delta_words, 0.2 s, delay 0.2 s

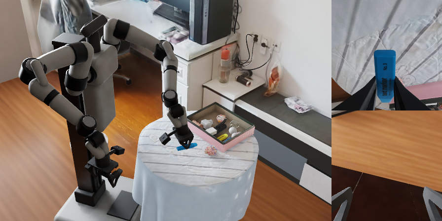R -238 1070 1084, -1 100 0, 84 1 -54, 89. L 94 1133 1372, 20 98 8, -35 -1 94, 21. Camera 1249, 0 56 83, 100 0 0

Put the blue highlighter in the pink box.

R right 0 tipaway 0 L right 48 up 4 away 45 ccw 5 close 7
